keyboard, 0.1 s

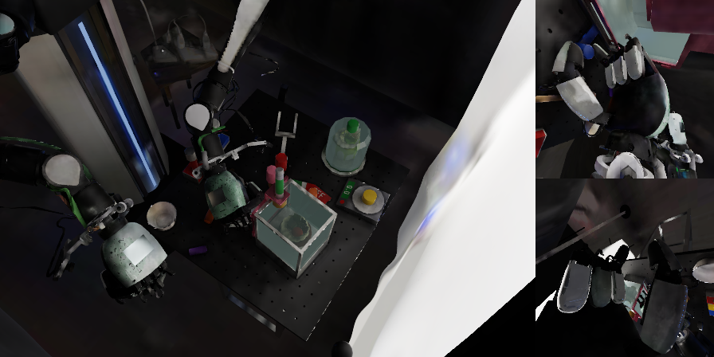R -244 781 229, 14 98 15, -74 0 67, 32, tips 40 103 69, 45 44 74, 24 75 5, 38 75 -8, 53 71 -22. L -29 873 422, 27 96 5, 13 2 -99, 18, tips 23 -94 74, 22 -49 75, 16 -73 12, 32 -74 0, 49 -73 -10. Camera 902, 0 87 50, 100 0 0

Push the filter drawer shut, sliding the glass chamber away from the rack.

R> z6 L> a1 s2 q1 x18
